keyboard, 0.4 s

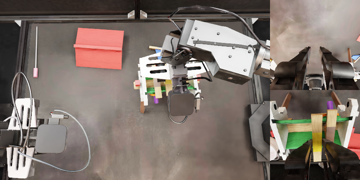R 81 510 144, 0 100 0, -100 0 -9, 16. L -201 493 -9, 31 95 0, -1 0 100, 15. Camera 705, -1 98 20, 100 1 0

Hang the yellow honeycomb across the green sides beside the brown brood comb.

R> f8 s1 x16
